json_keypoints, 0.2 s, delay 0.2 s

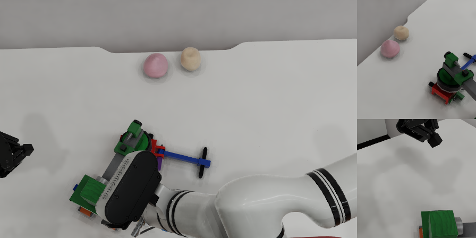R 258 138 163, 31 57 -76, 88 -48 -1, 60. L 348 299 190, 32 -59 -74, -88 -48 0, 0. Camera 95 37 796, 45 -2 -90, -5 -100 0
{"right": {"points": [221.5, 70.5, 254.7, 223.6, 157.6, 163.1, 293.3, 119.2, 162.7]}, "left": {"points": [308.8, 369.4, 279.3, 338.8, 294.2, 190.3, 356.3, 303.8, 190.3]}}

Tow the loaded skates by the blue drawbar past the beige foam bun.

{"right": {"points": [217.0, 58.2, 260.4, 219.6, 145.2, 168.6, 289.4, 106.2, 168.5]}, "left": {"points": [308.7, 369.4, 279.2, 338.7, 294.1, 190.2, 356.2, 303.7, 190.2]}}
